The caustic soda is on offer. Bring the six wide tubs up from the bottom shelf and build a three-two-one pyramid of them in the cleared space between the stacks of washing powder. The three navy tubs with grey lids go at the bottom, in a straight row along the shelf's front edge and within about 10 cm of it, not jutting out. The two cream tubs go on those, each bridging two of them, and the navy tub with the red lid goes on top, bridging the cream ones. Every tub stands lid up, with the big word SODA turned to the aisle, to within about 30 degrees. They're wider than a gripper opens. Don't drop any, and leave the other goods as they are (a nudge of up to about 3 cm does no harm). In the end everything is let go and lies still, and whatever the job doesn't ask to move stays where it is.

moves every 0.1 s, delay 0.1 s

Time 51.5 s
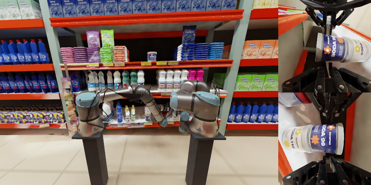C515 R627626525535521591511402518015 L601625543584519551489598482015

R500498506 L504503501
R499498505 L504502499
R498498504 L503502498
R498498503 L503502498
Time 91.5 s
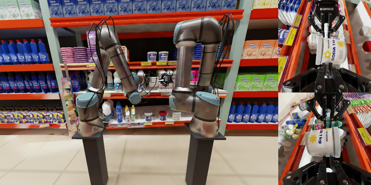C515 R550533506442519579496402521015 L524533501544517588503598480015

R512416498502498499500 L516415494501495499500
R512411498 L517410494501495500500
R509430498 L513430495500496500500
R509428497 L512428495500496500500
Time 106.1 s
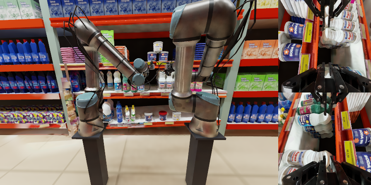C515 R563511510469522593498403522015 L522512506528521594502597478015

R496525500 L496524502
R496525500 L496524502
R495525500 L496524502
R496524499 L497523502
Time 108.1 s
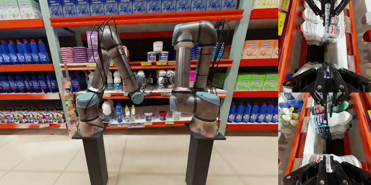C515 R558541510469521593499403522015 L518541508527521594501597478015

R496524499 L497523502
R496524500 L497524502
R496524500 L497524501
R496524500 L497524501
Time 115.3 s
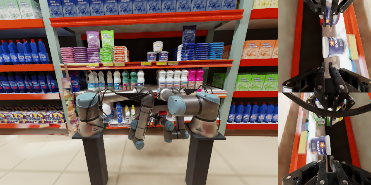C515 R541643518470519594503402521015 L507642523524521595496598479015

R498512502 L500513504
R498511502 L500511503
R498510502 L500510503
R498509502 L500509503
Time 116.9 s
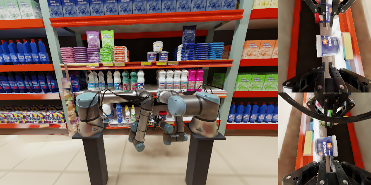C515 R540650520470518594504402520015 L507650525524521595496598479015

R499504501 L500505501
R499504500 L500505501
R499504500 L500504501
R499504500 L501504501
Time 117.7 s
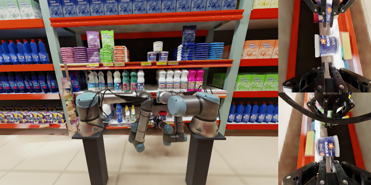C515 R540652520470518594504402520015 L506651526524521595496598479015

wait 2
R501500507 L501500506
R502500512 L503500512
R503500518 L504500517
R504499522 L505500521
R504499525 L506499523
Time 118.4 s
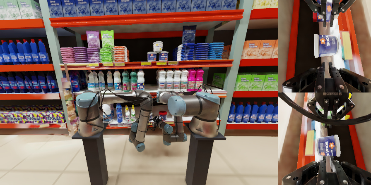C515 R540653522470519594504402521015 L507652528524522595495598479015

R505499525 L506499524
R505499525 L506499523
R504499523 L506499522
R504498521 L506498520
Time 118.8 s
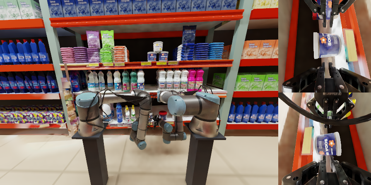C515 R541653527470519594504402521015 L508653533524522595495598479015

R503498519 L506498518
R503498518 L505497517
R502497514 L504497512
R502497513 L504497511
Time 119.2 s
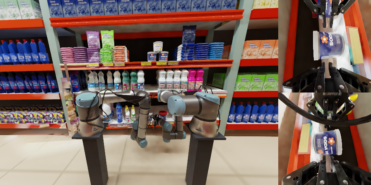C515 R542653532470519594504402521015 L509653538524522595495598479015

R502497512 L504497511
R502498511 L504498511
R502498510 L503498509
R501498509 L503498509
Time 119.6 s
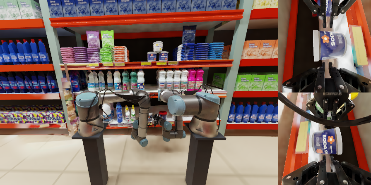C515 R542653534470519594504402521015 L510653540524522595495598479015

R501498509 L503497508
R501497509 L503497508
R501497509 L503497508
R500497508 L503497506
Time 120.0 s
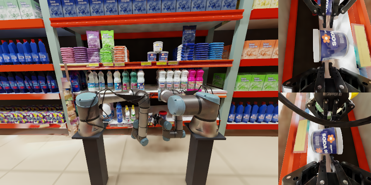C515 R543653536470519594504402521015 L510653542524522595495598479015

R499497507 L504497505
R498497506 L505497504
R498497505 L505497503
R497497504 L505497502
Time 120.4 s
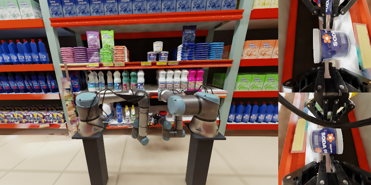C515 R543653538470519594504402521015 L511653543524522595495598479015

R496497503 L505496501
R496496502 L505496500
R495496502 L505496499
R496496502 L505496499
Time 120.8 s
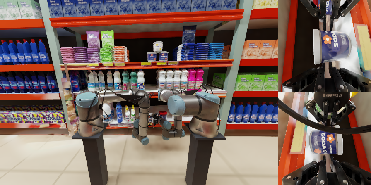C515 R542653538470519594504402521015 L512653544524522595495598479015

R495497502 L505496499
R496497502 L505496499
R495497502 L505497499
R495496501 L505497499
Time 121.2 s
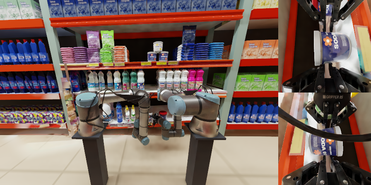C515 R541653538470519594504402521015 L512652543524522595495598479015

R496496501 L505497499
R497497501 L505497499
R497497501 L505497499
R497497501 L505497499
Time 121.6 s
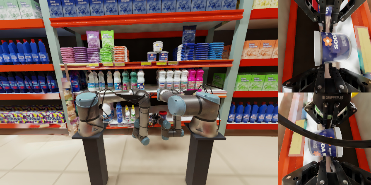C515 R541652538470519594504402521015 L513652543523522595495598479015

R497497501 L505497499
R497497501 L505497499
R497497501 L505497499
R497497501 L505497499
R497497501 L505497500
R498490498 L505489497
R499483496 L506482495
R502472487 L509471486
R505462479 L512462478
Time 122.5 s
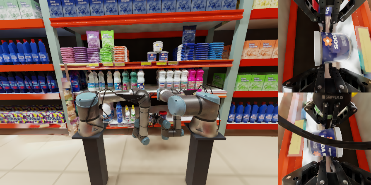C515 R541651538471519594504402521015 L513651543523522595495598479015

R510452466 L516452465
R513444456 L519444455
R515437447 L521437447
R516432442 L521432441
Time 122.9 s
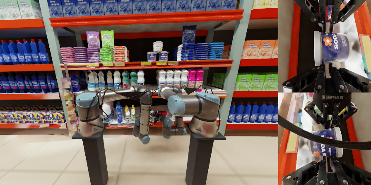C515 R543641531471519594504402521015 L515641536523522595495598479015

R512446454 L517446453
R511444453500500501500 L516445452
R511442452 L516443450
R510435449 L514435447
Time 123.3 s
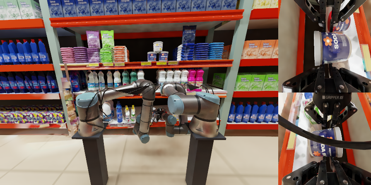C515 R547628519471519594504402521015 L519627524523522595495598479015

R509428446 L513429445
R506442458 L510443457
R501441465 L505442464
R497440470 L500441469
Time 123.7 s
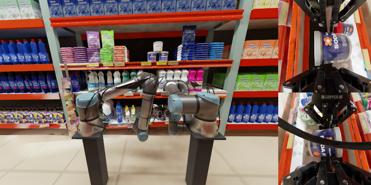C515 R550613507471519594505402521015 L522613512523522595495598479015

R491436477501500499500 L495437477501502500500
R486432481501502499500 L490433483500503500500
R481431487501504499500 L485431491500505500500
R477431491501505500500 L481431497500507500500
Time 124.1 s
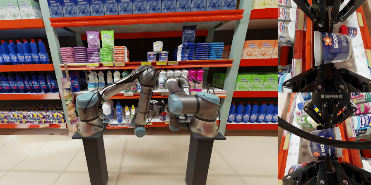C515 R549599501472519594505402521015 L521598506524521595495598479015

R474432494500507500500 L479432501500509499500
R472433495500508500500 L478433504500510499500
R472434496500509500500 L478435505500510499500
R472436495500509500500 L478437505500511499500
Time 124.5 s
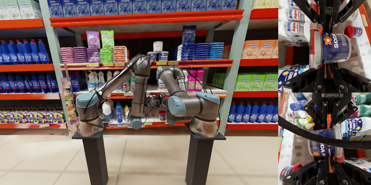C515 R543583500477519596506402521015 L516583506529521593493598480015

R472438495501509500500 L479439505500511499500
R473439495501509500500 L480440505500511499500
R474440494501509500500 L481441504500511499500
R475441495501509500500 L482443504500510500500
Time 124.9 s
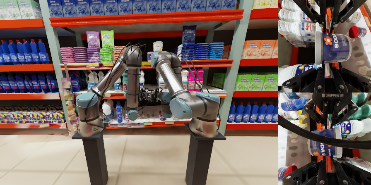C515 R537569500485519597507402520015 L510568508537521590492598480015

R476442495501509500500 L483444503500510500500
R477443495501508500500 L484445503500510500500
R478443495501507500500 L485445502500509499500
R479443495501507500500 L486445502501509499500
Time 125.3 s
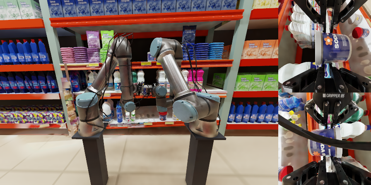C515 R532556499493519598509402519015 L506555509544522587491598481015

R481443496501506500500 L487445501501508499500
R482443496501506500500 L488445501501507499500
R483443496500505500500 L489445500500506500500
R484443497500505501500 L490446500500506500500
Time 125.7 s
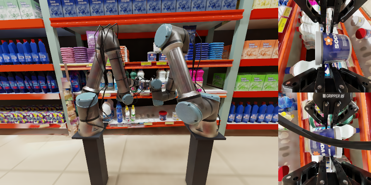C515 R528543498499518598510402518015 L502542510549521585490598482015

R485443497500504501500 L491445500500506500500
R486443497501503501500 L491445500500505500500
R487443497501503500500 L492445500500505499500
R487443497 L493445499500504499500
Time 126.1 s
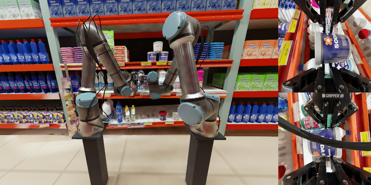C515 R525530498503519598511402518015 L500529511552521582489598482015

R488443498 L493444499500504499500
R489443498500501500500 L494444499500503500500
R490443498 L494444499
R491443498 L495443498
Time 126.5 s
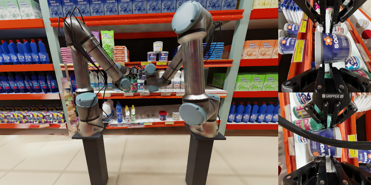C515 R522517497505518598511402518015 L497516511554521581489598482015

R491443498500501501500 L495443498
R492443498 L496443498
R492442498 L496443498
R493442498 L497443497
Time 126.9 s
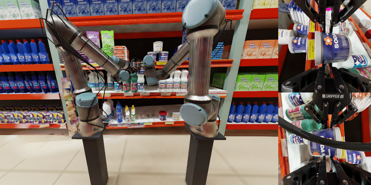C515 R521504497506519598511402518015 L496503511555521581488598482015

R494441499 L497442497
R494441499 L498442497
R495440499 L498441497
R495440499500498500500 L498441497
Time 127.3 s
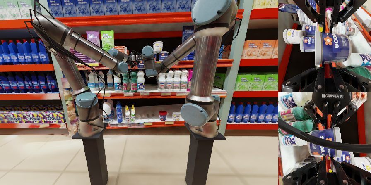C515 R519490497507519598511402518015 L495490512555521581488598482015

R495441498 L499441496
R495442498 L499442496500500499500
R495449498 L500449496
R495456499 L500456496
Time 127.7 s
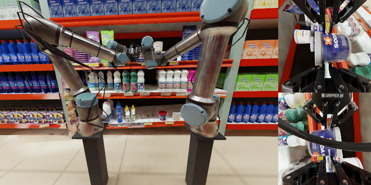C515 R519476497506519598511402518015 L494476511555521581488598482015

R496469499 L501470496
R496480499 L502480497
R497489499 L502489497
R497494499 L503494497
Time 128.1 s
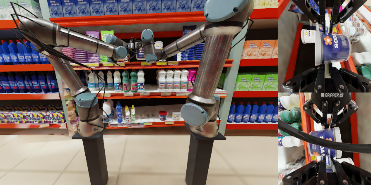C515 R518468497506519598511402518015 L493468511554521582489598482015

R497497498 L503497497
R497498498 L503498497
R497498498 L503499497
R497499499 L503499497
R498499505 L503500503
R498500511 L503500509
R498501516 L503501515
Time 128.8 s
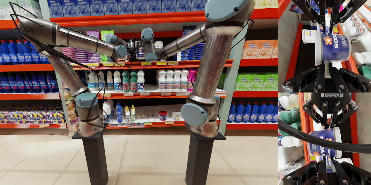C515 R518467498506519598511402518015 L493467511554521582489598482015

R498501521 L503502519
R498502522 L503502521
R498502523 L503502523
R498502524 L503502523
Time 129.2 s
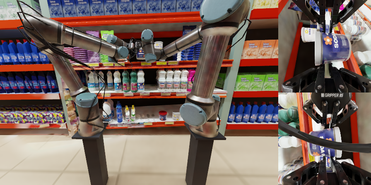C515 R518468502506519598511402518015 L493467516554521582489598482015

R498501522 L503501520
R498501522 L503501520
R498501522 L503501520
R498501523 L503500521
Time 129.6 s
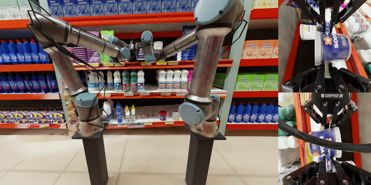C515 R518468508506519598511402518015 L494468521554521582489598482015

R498501524 L503500522
R498501524 L503500523
R498501524 L503500523
R499501524 L504500523
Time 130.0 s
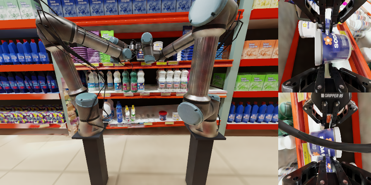C515 R519469513506519598511402518015 L494468527554521581489598482015

R498500522 L503500520
R499500522 L504500520
R498500522 L503500521
R499500523 L504499521
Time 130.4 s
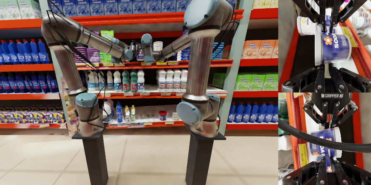C515 R519469519506519598511402518015 L494469533554521581489598482015

R498499524 L504499522
R498499523 L504499521
R498499522 L504499520
R498499520 L504499518
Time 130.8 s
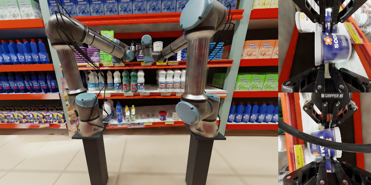C515 R519469525506519598511402518015 L494469538554521582489598482015

R498499518 L504499516
R498499516 L504499515
R498499513 L503499511
R498500512 L503499510
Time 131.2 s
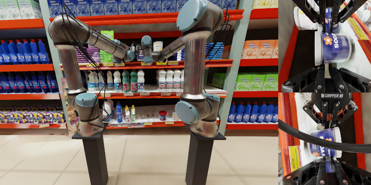C515 R519469529506519598511402518015 L494469543554521582489598482015

R498500511 L503500509
R498500510 L503500508
R498501510 L504500508
R498500508 L504500507
